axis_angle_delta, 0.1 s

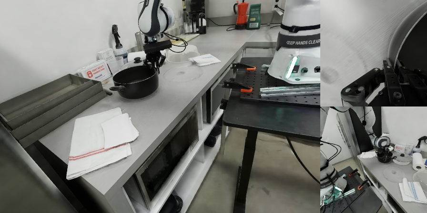R 594 -50 78, 1 1 -100, 74 67 2, 9. Camera 117 724 439, 46 -71 -54, -88 -44 -17

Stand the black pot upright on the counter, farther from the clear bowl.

position: 0.2 0.2 -0.1; rotation: 0.51 -0.10 0.86 0.7; gripper: 0.0
